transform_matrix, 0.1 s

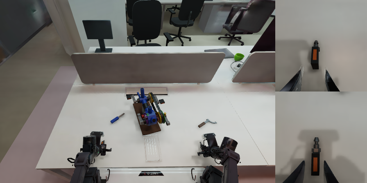R 171 -347 38, 50 8 -86, 14 -99 -1, 28. L 182 301 50, 52 -3 -85, -5 -100 0, 32. Camera -120 72 890, 67 0 -74, -1 -100 0
right matrix: 0.852 0.140 0.504 0.171 0.116 -0.990 0.079 -0.347 0.510 -0.009 -0.860 0.038; gripper: 0.028
left matrix: 0.850 -0.052 0.525 0.182 -0.043 -0.999 -0.028 0.301 0.525 0.001 -0.851 0.050; gripper: 0.032

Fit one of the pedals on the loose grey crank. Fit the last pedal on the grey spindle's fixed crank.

right matrix: 0.853 0.131 0.505 0.176 0.114 -0.991 0.064 -0.349 0.509 0.004 -0.861 0.030; gripper: 0.029
left matrix: 0.848 -0.052 0.528 0.188 -0.045 -0.999 -0.026 0.301 0.528 -0.001 -0.849 0.043; gripper: 0.033
